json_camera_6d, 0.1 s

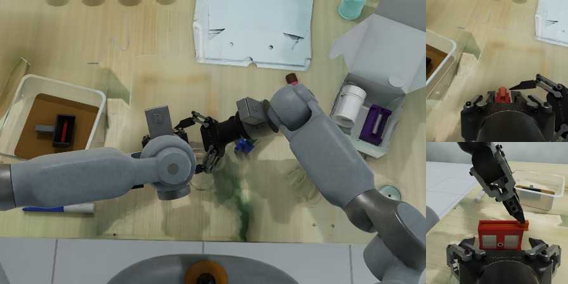R -84 23 1269, -85 33 42, -21 -93 31, 101. L -107 -18 1232, -10 -19 98, 98 -20 6, 30. Camera 1251, 0 -32 -95
{"right": {"position": [-0.084, 0.023, 1.269], "rotation": [-0.489, -0.177, -0.854, -0.209, -0.927, 0.311], "gripper": 0.101}, "left": {"position": [-0.107, -0.018, 1.232], "rotation": [-0.185, -0.962, -0.201, 0.978, -0.201, 0.060], "gripper": 0.030}}

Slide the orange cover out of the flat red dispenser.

{"right": {"position": [-0.092, 0.029, 1.273], "rotation": [-0.490, -0.178, -0.854, -0.211, -0.926, 0.314], "gripper": 0.102}, "left": {"position": [-0.109, -0.020, 1.240], "rotation": [-0.183, -0.962, -0.203, 0.978, -0.200, 0.065], "gripper": 0.029}}
